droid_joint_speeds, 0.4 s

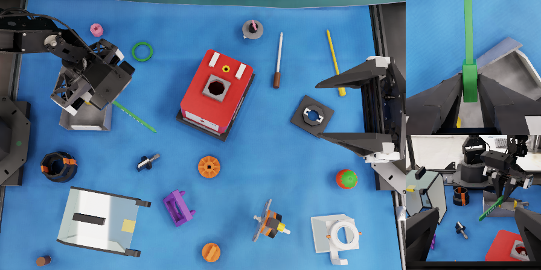R joints 1 -54 70 -1 -16 -1, 2 -181 292, 1 100 -1, 100 -1 3, 68. L joints 25 -8 44 -20 47 75, 91 200 82, -15 -19 -97, -82 57 1, 11. Camera -153 3 790, 22 -1 -97, 1 -100 1

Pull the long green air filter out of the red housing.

[0.00, 0.00, 0.00, 0.00, 0.00, 0.00, 0.00, -0.21, 0.37, -0.21, -0.02, -0.11, 0.06, 1.00]
